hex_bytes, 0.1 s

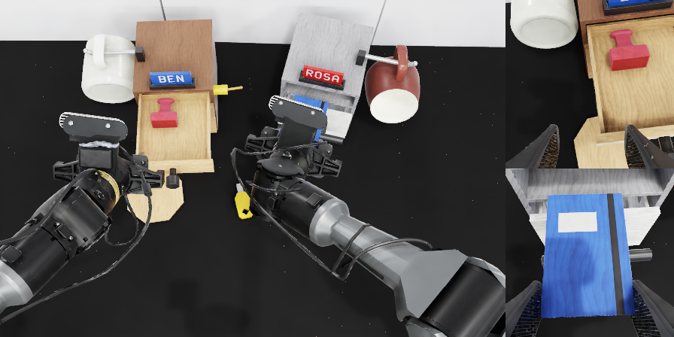R 76 770 384, 22 71 67, 95 0 -31, 58. L -191 712 327, 2 74 67, 100 4 -7, 46. Camera 884, 0 92 40, 100 0 0

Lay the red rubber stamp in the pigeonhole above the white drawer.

80480080380080080079482084D84E81A8377CD889
